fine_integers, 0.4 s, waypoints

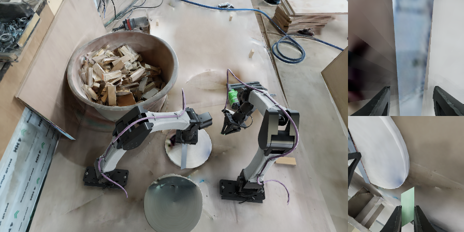R 242 -223 100, -37 42 -83, 5 -88 -47, 12. L 200 -41 35, 0 1 -100, 1 -100 -1, 42. Camera -159 4 937, 49 2 -87, 9 -100 2
24228,-22331,10046,-26237,-1936,4849,1182,20002,-4053,3479,-31287,-89,28,4216

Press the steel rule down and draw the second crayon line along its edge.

25609,-17099,9039,-26082,-1477,4656,0,19480,-4107,5689,-31753,-60,157,4246
